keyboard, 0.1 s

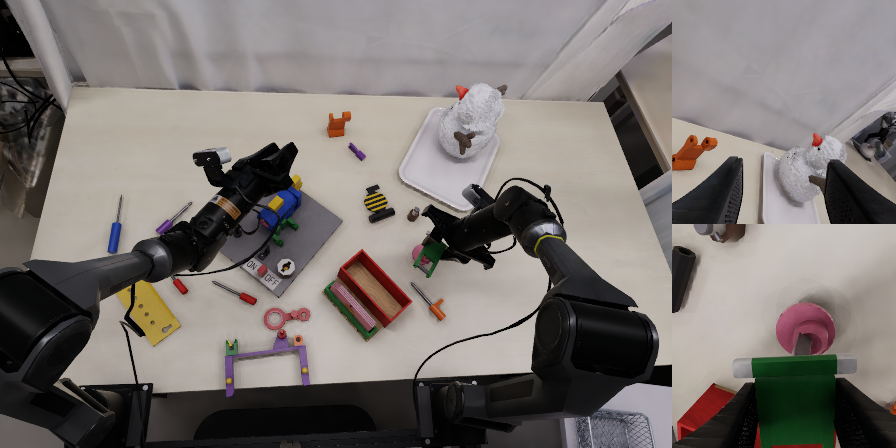R 285 756 303, -27 96 8, 79 27 -54, 39. L -30 612 411, 55 4 83, 65 -65 -39, 43. Camera 859, 10 91 41, 99 -11 0

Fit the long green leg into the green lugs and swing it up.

R> a10 r4 w3 e2 j2 x39 L> d2 r8 s7 q2 x12
